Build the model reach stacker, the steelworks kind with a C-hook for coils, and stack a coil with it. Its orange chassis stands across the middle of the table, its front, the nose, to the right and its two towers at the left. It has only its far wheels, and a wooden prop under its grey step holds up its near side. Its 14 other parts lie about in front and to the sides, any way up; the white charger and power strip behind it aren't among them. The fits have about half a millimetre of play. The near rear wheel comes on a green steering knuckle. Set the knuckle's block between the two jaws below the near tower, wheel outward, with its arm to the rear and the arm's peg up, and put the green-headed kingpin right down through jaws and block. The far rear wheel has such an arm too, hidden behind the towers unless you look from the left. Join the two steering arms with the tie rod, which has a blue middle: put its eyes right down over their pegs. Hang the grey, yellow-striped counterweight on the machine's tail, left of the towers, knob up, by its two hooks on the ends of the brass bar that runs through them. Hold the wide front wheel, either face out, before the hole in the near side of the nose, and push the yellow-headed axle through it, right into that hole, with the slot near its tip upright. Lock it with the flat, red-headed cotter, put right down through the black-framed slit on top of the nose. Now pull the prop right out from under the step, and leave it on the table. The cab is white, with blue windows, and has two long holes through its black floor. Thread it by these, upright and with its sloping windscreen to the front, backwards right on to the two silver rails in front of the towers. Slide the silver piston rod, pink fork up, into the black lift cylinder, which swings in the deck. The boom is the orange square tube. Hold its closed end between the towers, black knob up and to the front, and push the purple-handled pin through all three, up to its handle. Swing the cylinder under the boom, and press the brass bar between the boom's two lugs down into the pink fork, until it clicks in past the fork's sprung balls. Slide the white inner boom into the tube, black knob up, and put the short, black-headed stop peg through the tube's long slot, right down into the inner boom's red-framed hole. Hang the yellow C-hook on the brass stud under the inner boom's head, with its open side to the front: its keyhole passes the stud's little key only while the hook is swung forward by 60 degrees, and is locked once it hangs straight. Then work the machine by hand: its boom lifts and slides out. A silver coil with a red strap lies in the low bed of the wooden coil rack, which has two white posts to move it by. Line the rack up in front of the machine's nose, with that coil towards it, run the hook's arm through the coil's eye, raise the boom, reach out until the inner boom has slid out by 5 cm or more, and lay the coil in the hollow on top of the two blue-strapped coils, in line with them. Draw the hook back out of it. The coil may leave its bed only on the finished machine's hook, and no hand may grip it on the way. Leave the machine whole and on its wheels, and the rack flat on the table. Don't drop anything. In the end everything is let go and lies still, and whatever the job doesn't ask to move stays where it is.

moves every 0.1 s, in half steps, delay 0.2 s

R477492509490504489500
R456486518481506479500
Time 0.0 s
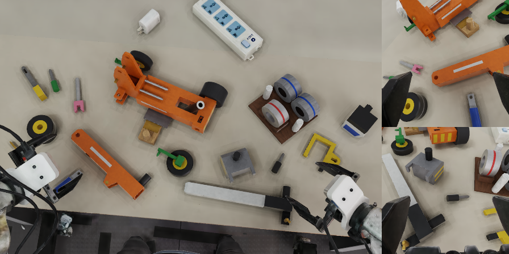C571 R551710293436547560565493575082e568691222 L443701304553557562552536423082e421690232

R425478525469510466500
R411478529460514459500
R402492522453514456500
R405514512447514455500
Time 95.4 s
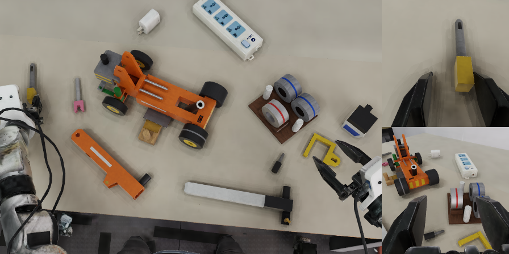C571 R558695304440520577579500562048e573683225 L409730346490557582599499513040e431691268

L513500506500504500475
L509500505500504500487
L507500503500502500487
L504500501500502500487
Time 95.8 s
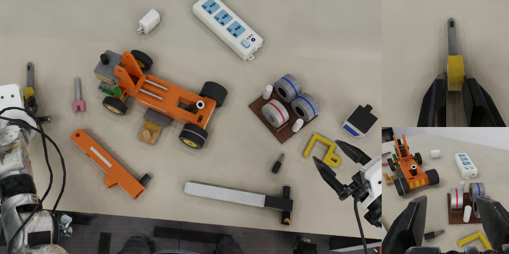C571 R558695304440520577579500562048e573683225 L410730346491557582599499512014e432691268

hold
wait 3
L500486500
L500472498
L520456481504508501490
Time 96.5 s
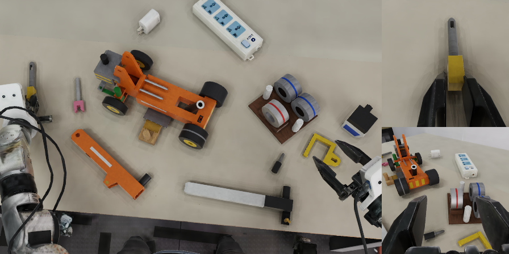C571 R558695304440520577579500562048e573683225 L411730347492557582599499510014e431691268

L538440468510514503490
L574434453517526504490
L592426449523532503490
L601424441525536505490
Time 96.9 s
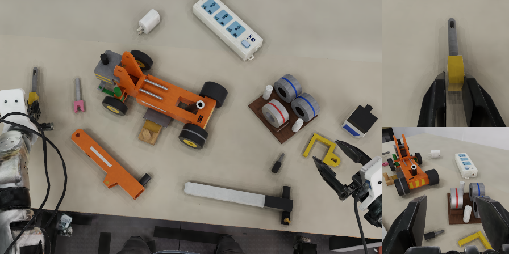C571 R558695304440520577579500562048e573683225 L415726341496557582600502504014e427693260

L600426439525536505490
L604434435523536505490
L602442433521532503490
L605452432518530501490
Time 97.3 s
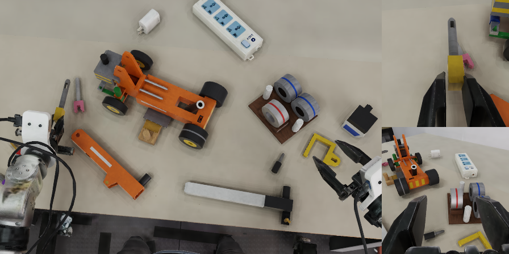C571 R558695304440520577579500562048e573683225 L433718329513550586598506481014e424695245

L605464430516526500490
L605474430512524500490
L605486428510522501490
L603504431504516501490e522518469
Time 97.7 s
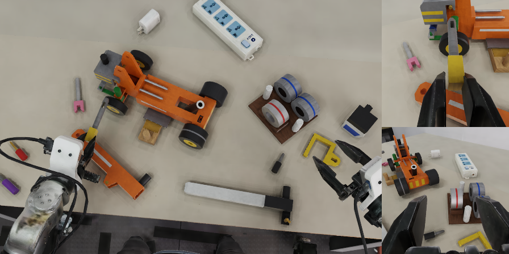C571 R558695304440520577579500562048e573683225 L452712316529543585593508464014e424695234

L605518430500512500490
L596536438492506499490
L585548445488502498490
L571554458484496498490
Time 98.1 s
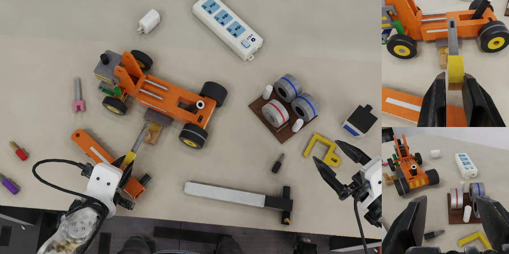C571 R558695304440520577579500562048e573683225 L471713304539541583589509454014e427698230

L563556463484494498490
L553550474484492498490
L548550481484494498490
L531532493490496499490e522516515
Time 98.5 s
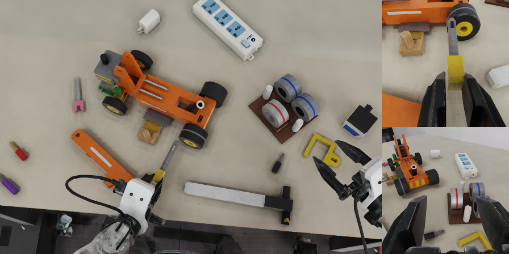C571 R558695304440520577579500562048e573683225 L484721298538547580589503455014e434704230

L516518502494498501490e508508515
L506508501
L505504495
L503506492
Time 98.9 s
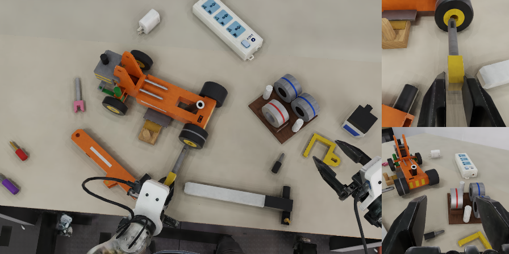C571 R558695304440520577579500562048e573683225 L489725298536550579590503457014e438707232

L503504493
L503506493
L503506493
L503504493
L502500498
L502498498
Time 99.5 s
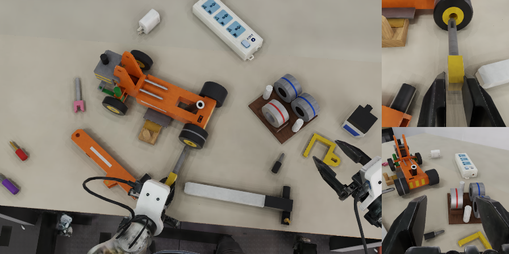C571 R558695304440520577579500562048e573683225 L489726298536551578590502457014e438708232

hold
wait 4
L503500506
L505500509
L509500519
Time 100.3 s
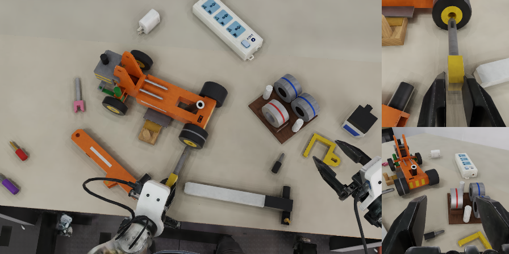C571 R558695304440520577579500562048e573683225 L489726298536551578590501457014e439708232

L507506523
L508506527
L508504527
L506502527
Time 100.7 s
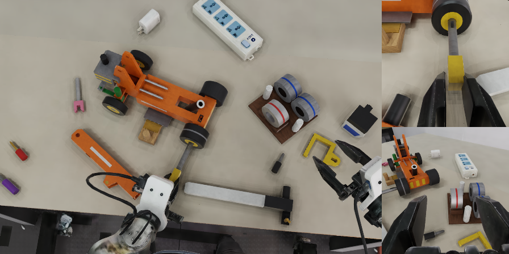C571 R558695304440520577579500562048e573683225 L491725300537550578590501457014e441709235

L504504526
L503502520
L503502518
L505502518
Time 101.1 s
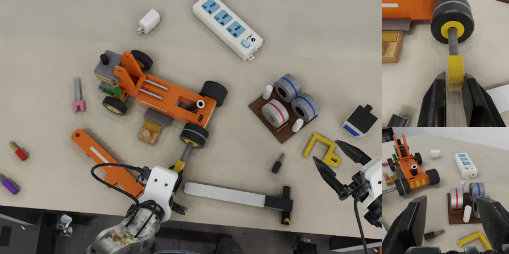C571 R558695304440520577579500562048e573683225 L493726305536551578590501457014e443710239

L502502514
L500502514
L502502512
L502500516
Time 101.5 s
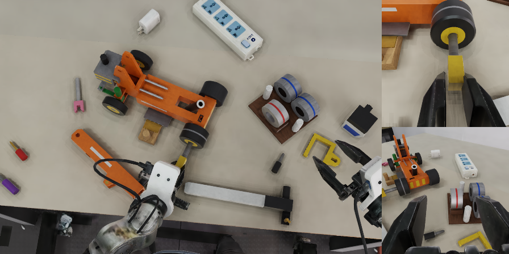C571 R558695304440520577579500562048e573683225 L494726307536551578590501457014e444711241

L502500514
L499500510
L499502506
L499502506
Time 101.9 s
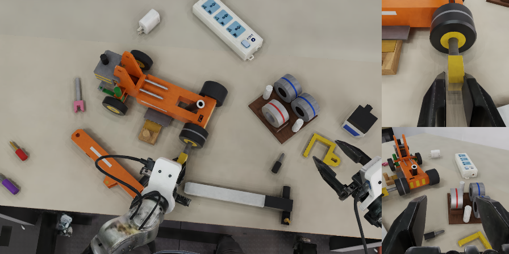C571 R558695304440520577579500562048e573683225 L494725308536551578591501458014e445711243

L499502506
L499502504
L496502503
hold
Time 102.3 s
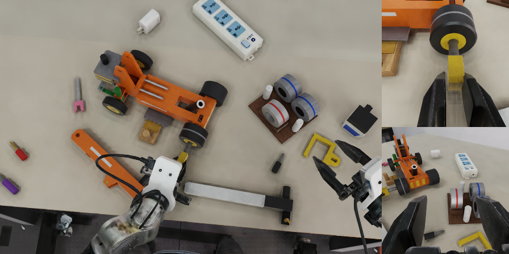C571 R558695304440520577579500562048e573683225 L494725309536551578591501458014e445711243

hold
hold
hold
L503500510
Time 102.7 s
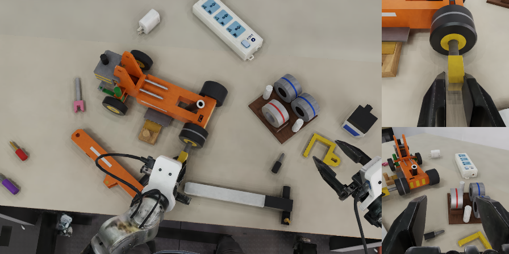C571 R558695304440520577579500562048e573683225 L494725309536551578590501457014e446711244

L508500517
L507502517
L506502513498498500490
L506502513
L506502515
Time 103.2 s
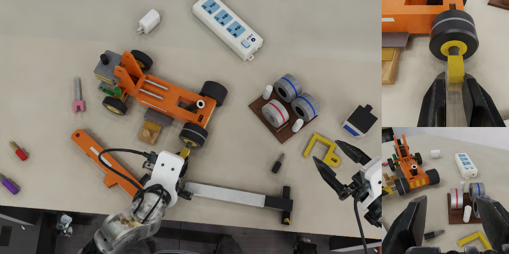C571 R558695304440520577579500562048e573683225 L495726312536551578590502457014e447711246

L504502512
L503502510
L506502511
L503502508
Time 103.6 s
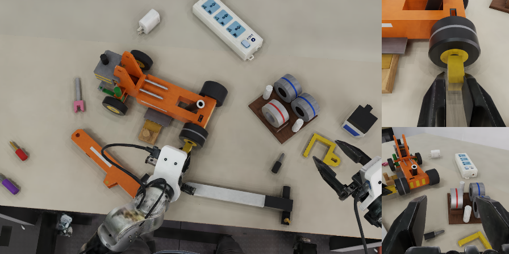C571 R558695304440520577579500562048e573683225 L497725314536551578591501458014e448711248

L501502504
hold
hold
L500502502500500502514
